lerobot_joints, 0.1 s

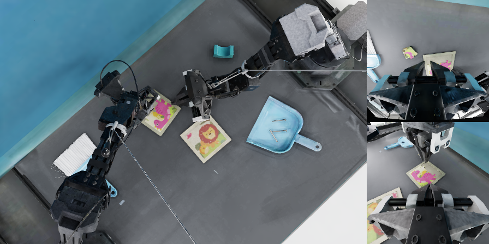R joints -20 26 44 14 -38 -5, 189 -42 16, 43 73 -52, 86 -51 1, 0. L joints 30 30 1 -1 57 -65, 228 62 27, 0 -2 -100, 11 -99 2, 15. Camera -37 123 1396, 12 -10 -99, -67 -74 0
{"right_j1.pos": -19.6, "right_j2.pos": 26.3, "right_j3.pos": 43.7, "right_j4.pos": 14.1, "right_j5.pos": -38.5, "right_j6.pos": -5.3, "right_grip.pos": 0, "left_j1.pos": 30.1, "left_j2.pos": 30.1, "left_j3.pos": 0.9, "left_j4.pos": -0.8, "left_j5.pos": 57.5, "left_j6.pos": -65.5, "left_grip.pos": 22}

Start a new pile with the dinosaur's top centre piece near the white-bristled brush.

{"right_j1.pos": -19.6, "right_j2.pos": 26.1, "right_j3.pos": 43.5, "right_j4.pos": 14.3, "right_j5.pos": -37.1, "right_j6.pos": -5.4, "right_grip.pos": 0, "left_j1.pos": 28.7, "left_j2.pos": 31.2, "left_j3.pos": -1.8, "left_j4.pos": -0.5, "left_j5.pos": 58.5, "left_j6.pos": -70.9, "left_grip.pos": 22}
